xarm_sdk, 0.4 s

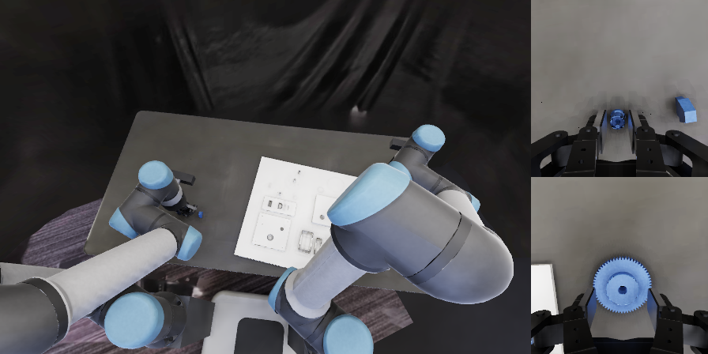R 499 -443 54, 0 0 -100, -17 -98 0, 45. L 330 256 26, 0 0 -100, -17 -99 0, 21. Camera 40 -42 951, 44 3 -90, 10 -100 2
right.set_servo_cartesian([498.9, -442.9, 53.8, 179.8, 0.0, -10.0])
right.set_gripper_position(452)
left.set_servo_cartesian([330.5, 255.6, 25.7, 180.0, 0.0, -9.8])
left.set_gripper_position(208)

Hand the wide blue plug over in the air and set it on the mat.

right.set_servo_cartesian([498.8, -443.0, 53.7, 179.8, -0.1, -10.1])
right.set_gripper_position(453)
left.set_servo_cartesian([329.8, 255.6, 38.5, 180.0, 0.1, -9.8])
left.set_gripper_position(260)
